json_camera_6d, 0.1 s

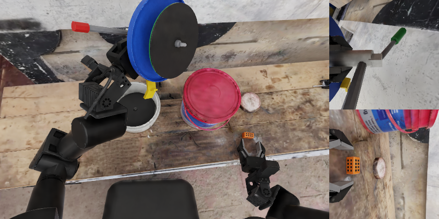R 358 141 858, 9 -79 60, 99 13 2, 64. L -41 -196 540, 58 -77 26, -35 -53 -77, 30. Camera 865, 5 -33 -94
{"right": {"position": [0.358, 0.141, 0.858], "rotation": [0.091, -0.593, -0.800, 0.991, 0.130, 0.017], "gripper": 0.064}, "left": {"position": [-0.041, -0.196, 0.540], "rotation": [-0.731, -0.359, 0.580, -0.353, -0.528, -0.773], "gripper": 0.030}}

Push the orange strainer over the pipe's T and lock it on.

{"right": {"position": [0.359, 0.123, 0.873], "rotation": [0.087, -0.580, -0.810, 0.992, 0.123, 0.019], "gripper": 0.060}, "left": {"position": [-0.041, -0.196, 0.541], "rotation": [-0.732, -0.359, 0.579, -0.353, -0.527, -0.773], "gripper": 0.000}}
